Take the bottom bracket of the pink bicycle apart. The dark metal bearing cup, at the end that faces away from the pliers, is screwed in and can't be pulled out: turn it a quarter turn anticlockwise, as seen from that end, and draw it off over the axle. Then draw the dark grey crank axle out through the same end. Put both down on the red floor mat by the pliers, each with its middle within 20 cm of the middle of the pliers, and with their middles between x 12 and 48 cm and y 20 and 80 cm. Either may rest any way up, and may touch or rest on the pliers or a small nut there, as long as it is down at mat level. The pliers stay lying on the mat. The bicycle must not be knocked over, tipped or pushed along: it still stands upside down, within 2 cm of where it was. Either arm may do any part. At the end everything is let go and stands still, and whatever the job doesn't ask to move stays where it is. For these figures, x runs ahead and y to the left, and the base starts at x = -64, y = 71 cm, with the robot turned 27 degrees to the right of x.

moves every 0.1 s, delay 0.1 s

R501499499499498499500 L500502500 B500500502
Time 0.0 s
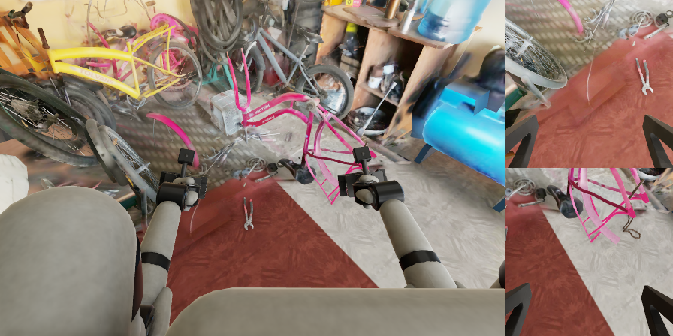C546 R583656391512565575598480501089e575603273 L445656389487566574598521499089e455603272

R501501496499496499500 L501503502501500499500
R504500493498491498500 L502508503503500498500
R505499491497487498500 L502514503503500498500
R509499488495484496493 L503518503504500498500
R511500485494482495493 L503520503505500498500
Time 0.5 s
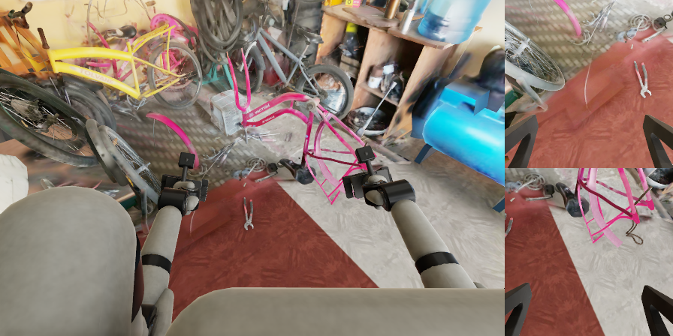C546 R586654389504566575596477515088e582601270 L445660389489563577598519499089e456603272

R510500484494481495494 L502521504505500497500
R512498486495481495500 L502521504504500497500
R510498487496481495500 L503519506505500497500e513498512
R510498486495481495500 L504515508506501497500e513496515
R510497486495481494494 L505516508505501497500
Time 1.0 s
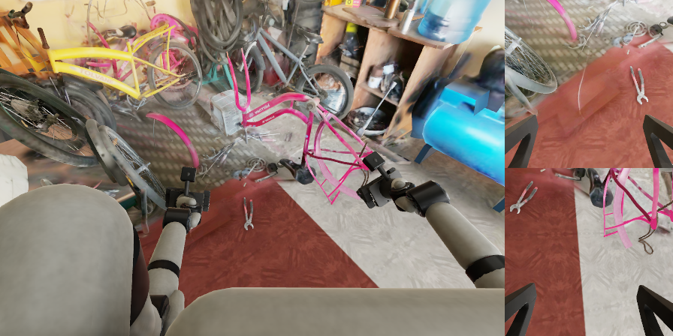C546 R591655381487574566584473547081e598593266 L446672389492558581599515500089e460603276

R511495488496481494494 L505517507505500497500
R511495488496480495494 L504516508506500498500
R511497486495480495500 L506515509506501498500
R513499486494481494500 L510513511506501497500
R513502486495481494500 L509515513507501496500
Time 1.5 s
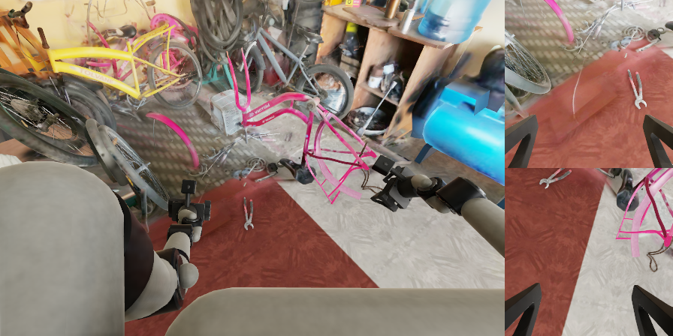C546 R596651375474581552560471574073e609581265 L446682390494553585599511500089e464597289

R510502487496481495495 L506523509505501497500
R511503486495481495495 L506527503504501497500
R507504492497489497500 L505520504504500498500
R507503493497489497500 L505520504504500498500
R506503489496484497500 L503522502504500497500
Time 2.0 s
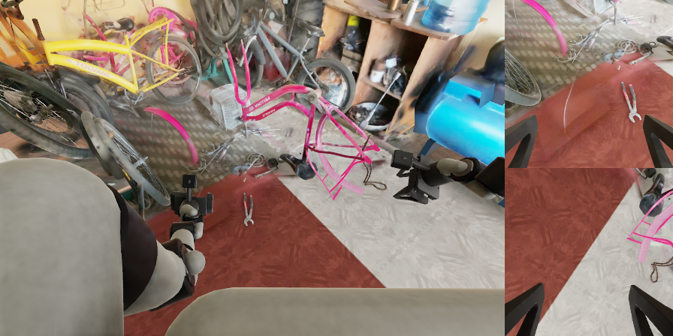C546 R601638369469587538535474590068e618567264 L448677394497546589600507499089e467595291

R506503492497488497500 L502518502503500498500
R509502494498489497495 L502521502503499498500
R508503488495485497495 L502519503504499497500
R507503492497489497500 L502515504504500498500
R507503499499497499500 L502510503
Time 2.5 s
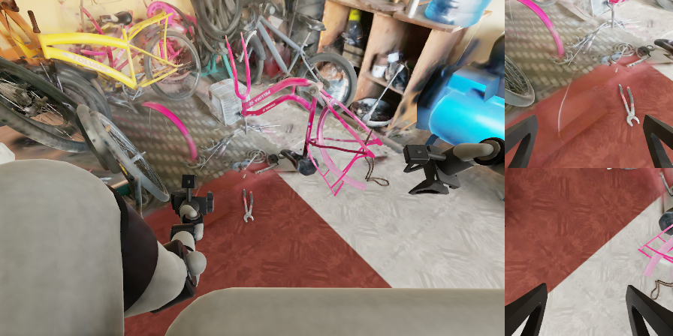C546 R604627364466591524511478597063e621557265 L449676394499542591600505499089e468595291

R504504495498494499500 L501510504503499498500
R505502491497489498500 L502512504504499498500
R509502492497489497500 L502516503504500497500
R507504496498494499500 L501510503503500498500
R505504497498495499500 L500510501
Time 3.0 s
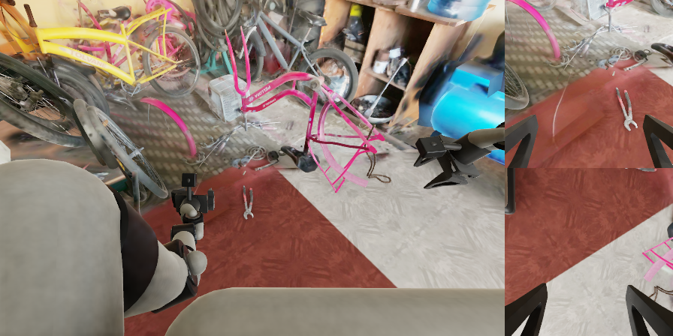C546 R606620361467593516496482598063e622551265 L450673395501538592600502498089e468595291

R503502496498494499500 L500508502502499499500
R504501496499494499500 L500508502503499498500
R505503495499494499500 L501509502503499498500
R505504496499496499500 L501507501
R504502498499497499500 L500506501
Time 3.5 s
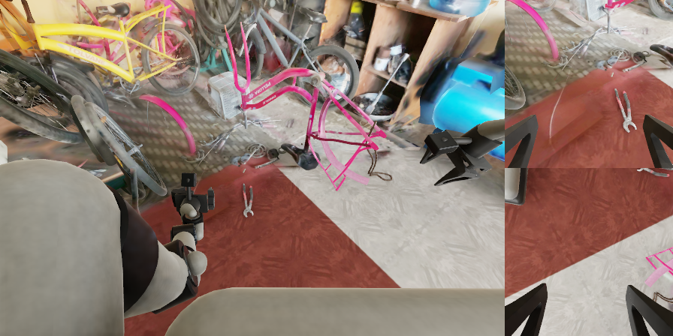C546 R608615359467594510486484598063e622548266 L450673395501536593600501498089e468595291

R504501497498496499500 L500504502502499498500
R503501498499497500500 L499502503
R501502500 L500502501
R500503500
R500503500
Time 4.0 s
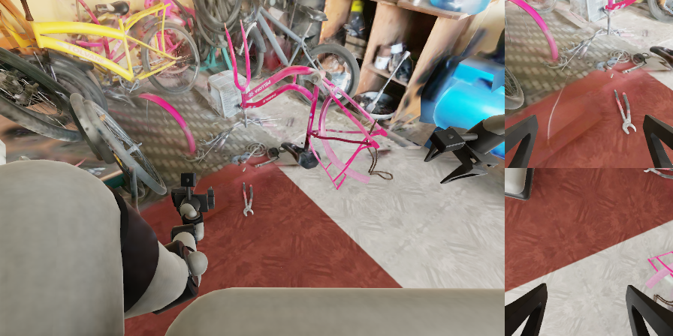C546 R609613358468595508482486597063e622548266 L450672395501535594600500499089e468596291

R501502499
R500502499
R500502500
hold
hold
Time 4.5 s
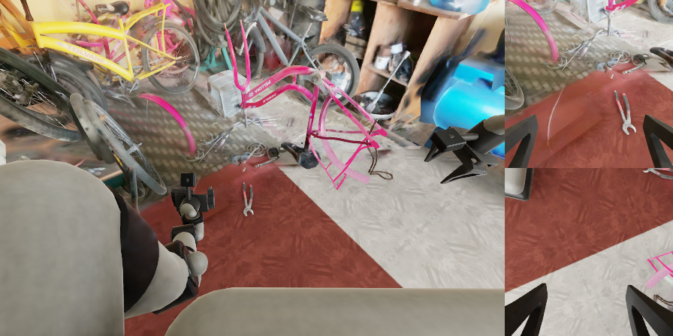C546 R609613358468594508482486597063e623548266 L450672395501535594600500499089e468596291

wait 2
B503496503
B507493506
B510489508
B513487509
B514486509
